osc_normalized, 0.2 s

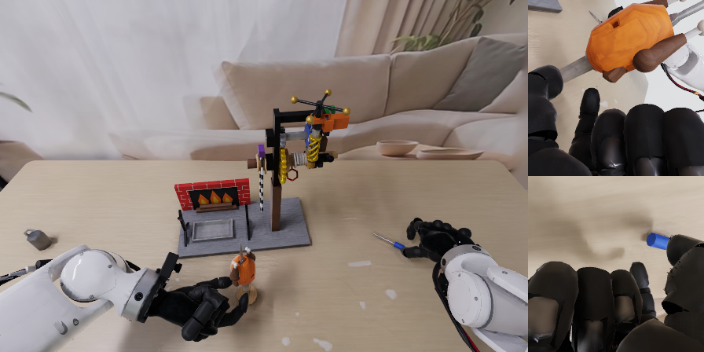R 502 -356 32, 36 46 -81, -79 62 0, 29, tips -13 -130 202, 6 -169 204, -4 -123 119, -5 -129 104, 21 -117 97. L 374 48 85, 64 -58 -50, -67 -74 0, 28, tips -17 139 203, 4 169 193, -4 127 108, 4 136 94, 15 128 80. Camera 161 -10 622, 70 1 -72, 0 -100 -1

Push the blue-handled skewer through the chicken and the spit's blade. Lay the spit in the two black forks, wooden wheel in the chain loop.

[0.018, 0.011, -0.026, 0.006, 0.012, 0.005, 0.36, 0.000, 0.000, 0.000, 0.000, 0.000, 0.000, 0.000, 0.000, 0.000, 0.000, 0.000, 0.000, 0.000, 0.000, 0.000, 0.031, -0.010, -0.023, 0.003, -0.003, -0.034, 0.39, 0.000, 0.000, 0.000, 0.000, 0.000, 0.000, 0.000, 0.000, 0.000, 0.000, 0.000, 0.000, 0.000, 0.000, 0.000]
